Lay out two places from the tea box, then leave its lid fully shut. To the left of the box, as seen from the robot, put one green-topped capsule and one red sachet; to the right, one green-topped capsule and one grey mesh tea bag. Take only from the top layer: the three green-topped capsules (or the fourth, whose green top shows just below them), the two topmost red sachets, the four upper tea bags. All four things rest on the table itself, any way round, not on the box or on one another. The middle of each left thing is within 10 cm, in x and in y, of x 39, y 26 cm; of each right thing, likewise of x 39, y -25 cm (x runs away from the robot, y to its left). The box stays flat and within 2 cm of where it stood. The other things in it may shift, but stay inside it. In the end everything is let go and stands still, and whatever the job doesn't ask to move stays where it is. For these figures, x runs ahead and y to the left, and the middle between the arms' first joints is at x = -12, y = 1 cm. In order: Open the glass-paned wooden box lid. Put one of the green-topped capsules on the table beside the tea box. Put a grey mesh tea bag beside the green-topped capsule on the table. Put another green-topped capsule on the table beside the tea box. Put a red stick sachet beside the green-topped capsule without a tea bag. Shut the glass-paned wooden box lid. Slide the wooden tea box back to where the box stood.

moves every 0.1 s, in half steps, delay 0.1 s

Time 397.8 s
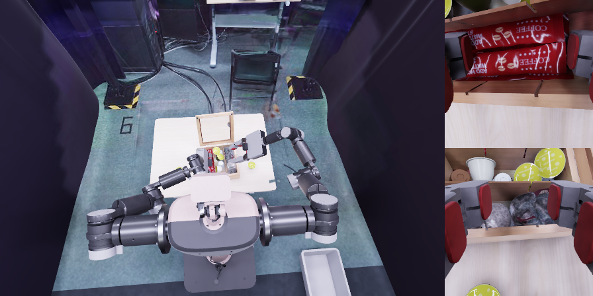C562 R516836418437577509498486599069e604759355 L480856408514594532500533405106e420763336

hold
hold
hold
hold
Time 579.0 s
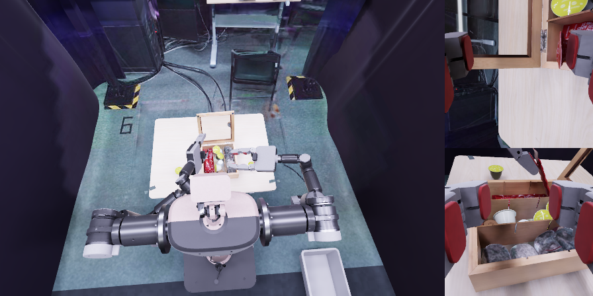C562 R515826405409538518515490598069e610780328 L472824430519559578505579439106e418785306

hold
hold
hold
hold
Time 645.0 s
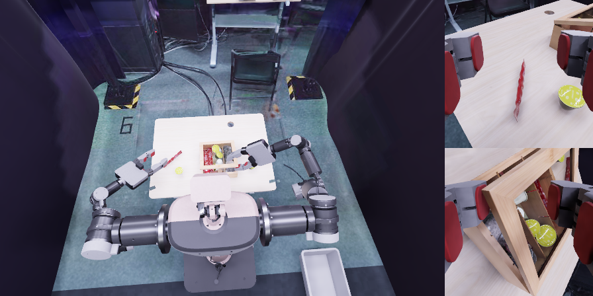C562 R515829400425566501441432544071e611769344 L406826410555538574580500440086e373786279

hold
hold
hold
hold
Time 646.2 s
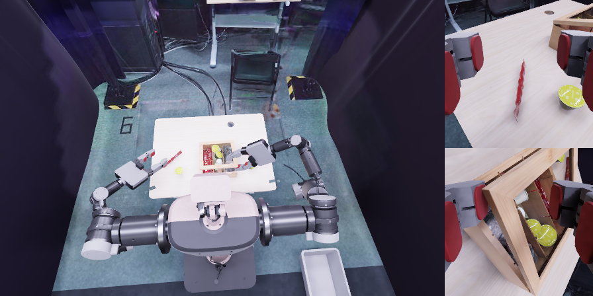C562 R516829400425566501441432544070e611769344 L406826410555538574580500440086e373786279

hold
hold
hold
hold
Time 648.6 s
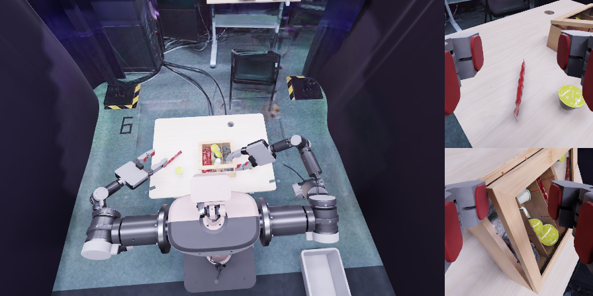C562 R516829400425566501441433544069e611769344 L406826410555538574580500440086e373786279

hold
hold
hold
hold
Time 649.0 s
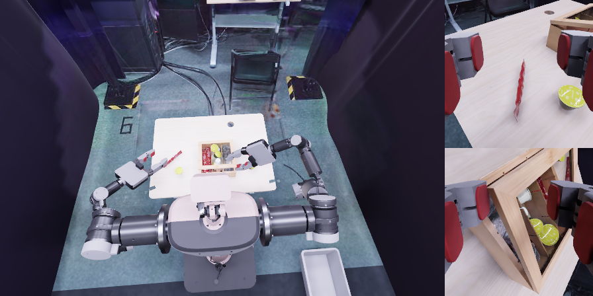C562 R516829400425566501441433544070e611769344 L406826410555538574580500440086e373786279

hold
hold
hold
hold
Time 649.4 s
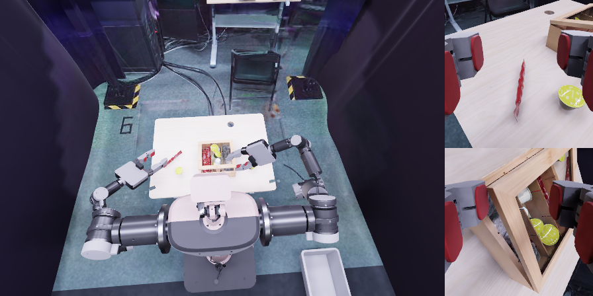C562 R516829400425566501441433544072e611769344 L406826410555538574580500440086e373786279

hold
hold
hold
hold
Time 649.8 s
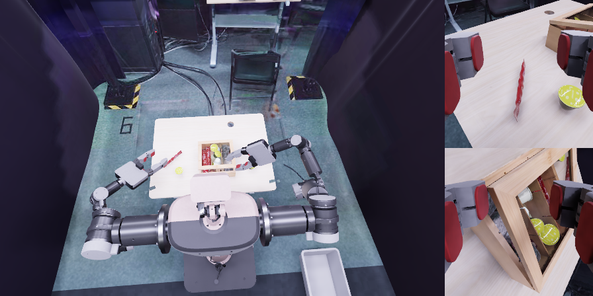C562 R516829400425566501441433544071e611769344 L406826410555538574580500440086e373786279

hold
hold
hold
hold
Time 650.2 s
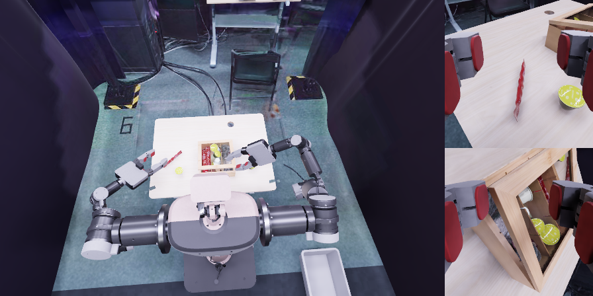C562 R516829400425566501441433544070e611769344 L406826410555538574580500440086e373786279

hold
hold
hold
hold
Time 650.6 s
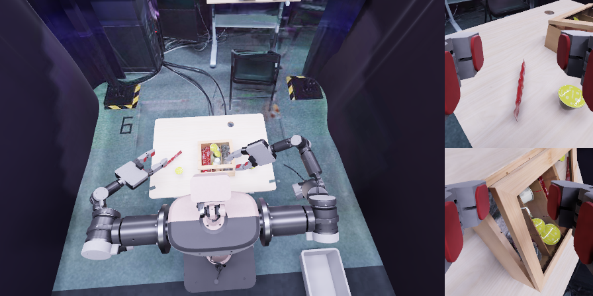C562 R516829400425567501441433544069e611769344 L406826410555538574580500440086e373786279

hold
hold
hold
hold
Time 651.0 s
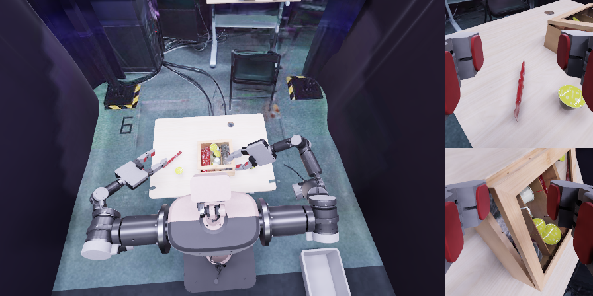C562 R516829400425567501441433544070e611769344 L406826410555538574580500440086e373786279

hold
hold
hold
hold
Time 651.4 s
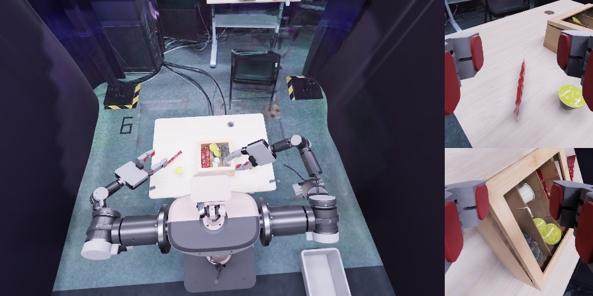C562 R516829400425567501441433544071e611769344 L406826410555538574580500440086e373786279

hold
hold
hold
hold
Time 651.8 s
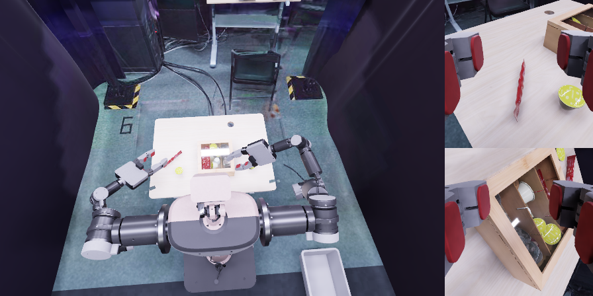C562 R516829400425567501441433544070e611769344 L406826410555538574580500440086e373786279

hold
hold
hold
hold
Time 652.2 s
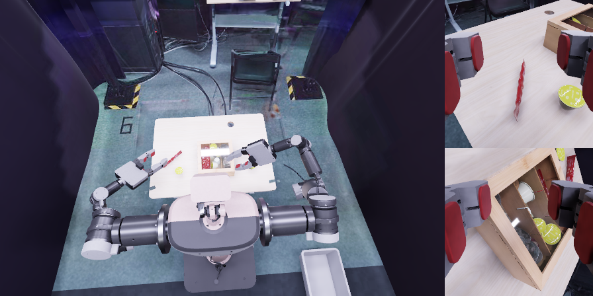C562 R516829400425567501441433544069e611769344 L406826410555538574580500440086e373786279

hold
hold
hold
hold
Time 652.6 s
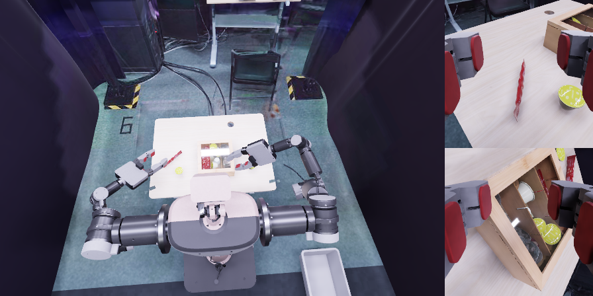C562 R516829400425567501441433544070e611769344 L406826410555538574580500440086e373786279

hold
hold
hold
hold
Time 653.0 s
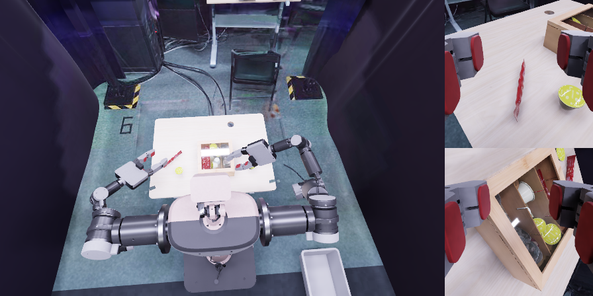C562 R516829400425567501441433544071e611769344 L406826410555538574580500440086e373786279

hold
hold
hold
hold
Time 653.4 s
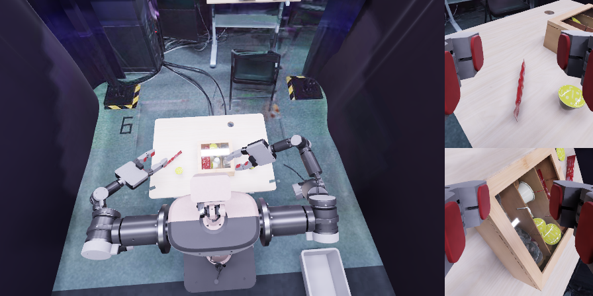C562 R516829400425567501441433544071e611769344 L406826410555538574580500440086e373786279

hold
hold
hold
hold
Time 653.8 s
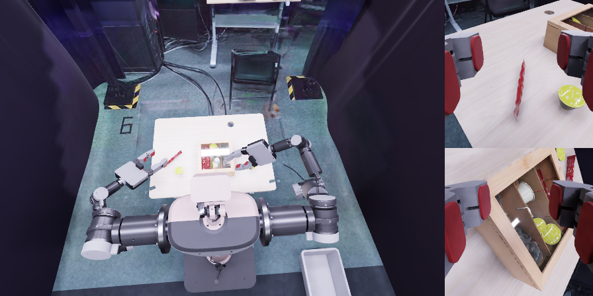C562 R516829400425567501441433544068e611769344 L406826410555538574580500440086e373786279

hold
hold
hold
hold
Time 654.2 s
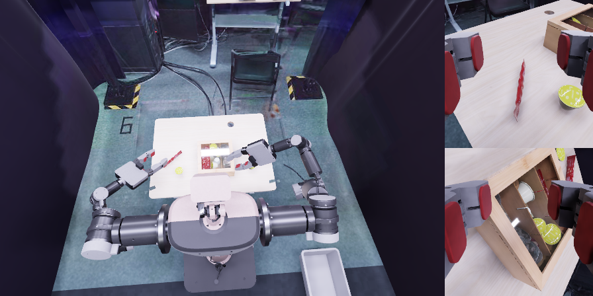C562 R516829400425567501441433544069e611769344 L406826410555538574580500440086e373786279

hold
hold
hold
hold
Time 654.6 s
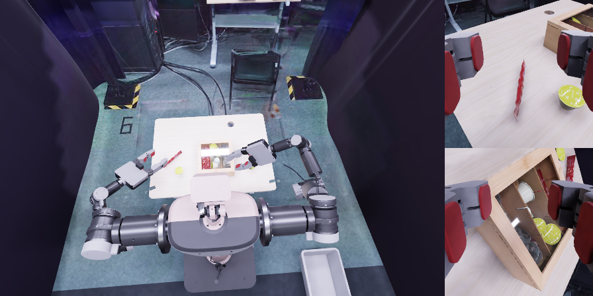C562 R516829400425567501441433544070e611769344 L406826410555538574580500440086e373786279

hold
hold
hold
hold
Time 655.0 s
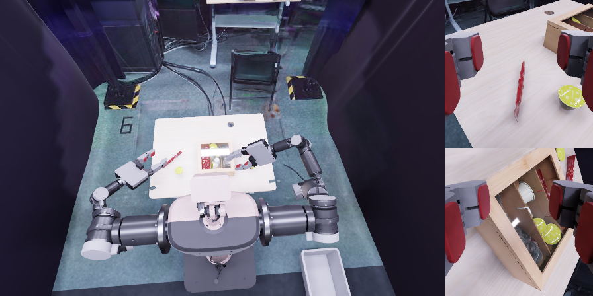C562 R516829400425567501441433544071e611769344 L406826410555538574580500440086e373786279

hold
hold
hold
hold
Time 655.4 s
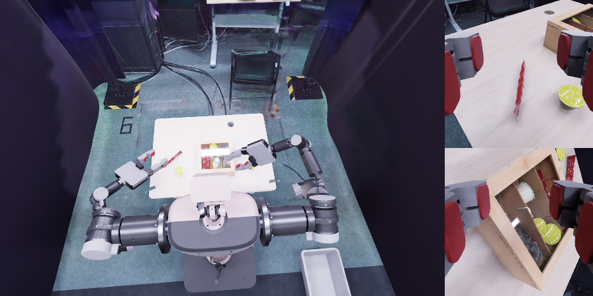C562 R516829400425567501441433544071e611769344 L406826410555538574580500440086e373786279

hold
hold
hold
hold
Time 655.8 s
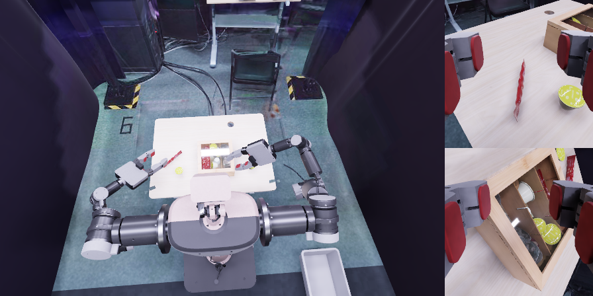C562 R516829400425567501441433544070e611769344 L406826410555538574580500440086e373786279

hold
hold
hold
hold
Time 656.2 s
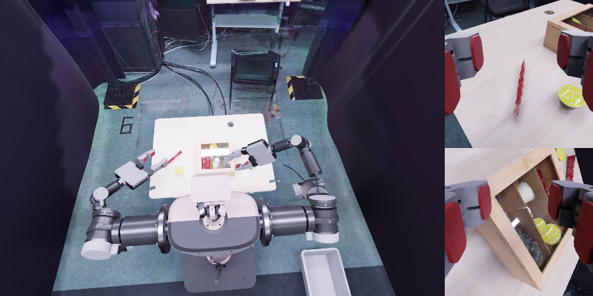C562 R516829400425567501441433544069e611769344 L406826410555538574580500440086e373786279

hold
hold
hold
hold
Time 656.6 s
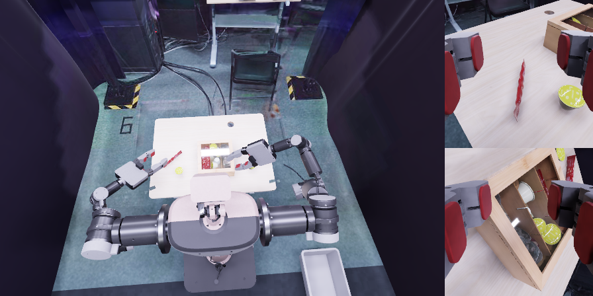C562 R516829400425567501441433544070e611769344 L406826410555538574580500440086e373786279

hold
hold
hold
hold
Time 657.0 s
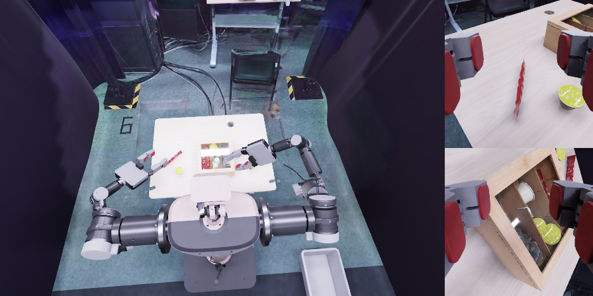C562 R516829400425567501441433544072e611769344 L406826410555538574580500440086e373786279

hold
hold
hold
hold
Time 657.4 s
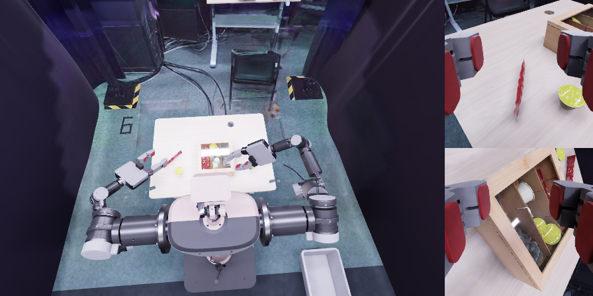C562 R516829400425567501441433544071e611769344 L406826410555538574580500440086e373786279

hold
hold
hold
hold
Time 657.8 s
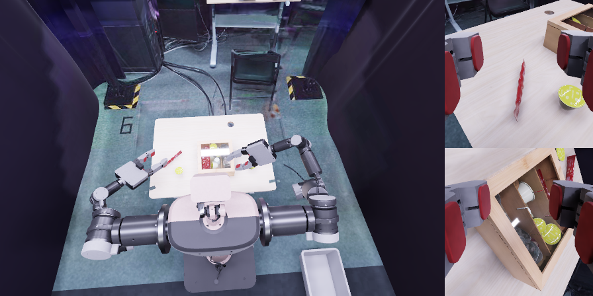C562 R516829400425567501441433544070e611769344 L406826410555538574580500440086e373786279

hold
hold
hold
hold
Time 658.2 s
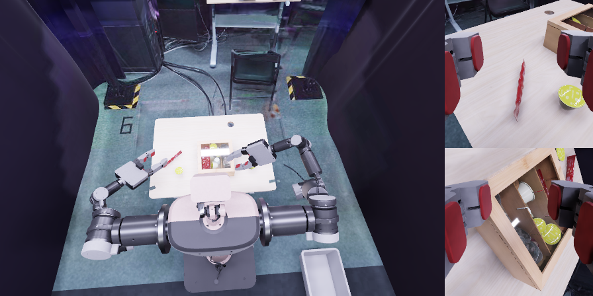C562 R516829400425567501441433544070e611769344 L406826410555538574580500440086e373786279

hold
hold
hold
hold
